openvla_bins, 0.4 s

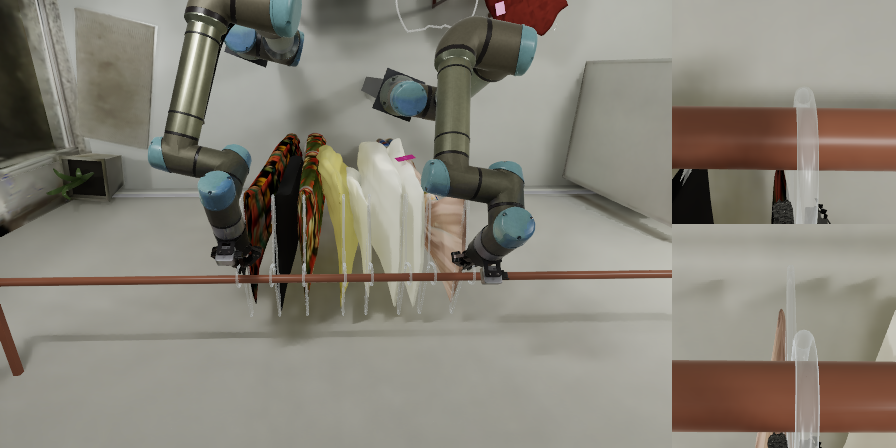R 359 112 1094, -2 36 93, -100 1 -2, 7. L -255 121 1078, -1 65 76, -100 1 -2, 7. Camera 2011, 2 36 -93

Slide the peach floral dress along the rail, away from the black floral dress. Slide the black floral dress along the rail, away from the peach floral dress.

140 130 125 128 128 128 0 113 129 124 128 128 128 1
